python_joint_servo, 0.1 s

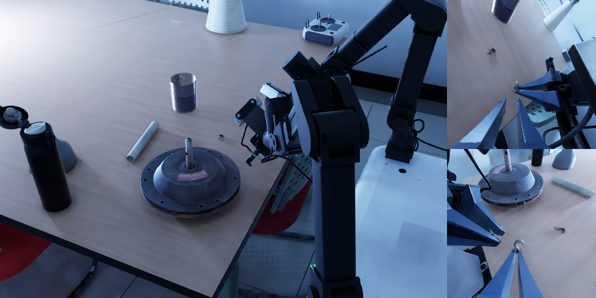R joints 7 87 33 7 -41 -33, 318 -154 60, 40 72 -57, 85 -52 -6, 4. L joints -55 111 60 19 -1 -38, 304 -111 79, 50 -68 -53, -42 -73 54, 19. Camera -35 769 734, 37 -71 -60, -89 -46 0
right.servo_j([0.115, 1.512, 0.577, 0.126, -0.721, -0.575])
right.gripper.move(0.004)
left.servo_j([-0.951, 1.933, 1.052, 0.340, -0.011, -0.660])
left.gripper.move(0.019)

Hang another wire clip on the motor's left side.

right.servo_j([0.115, 1.512, 0.578, 0.124, -0.721, -0.575])
right.gripper.move(0.000)
left.servo_j([-0.957, 1.943, 1.065, 0.347, -0.015, -0.670])
left.gripper.move(0.020)
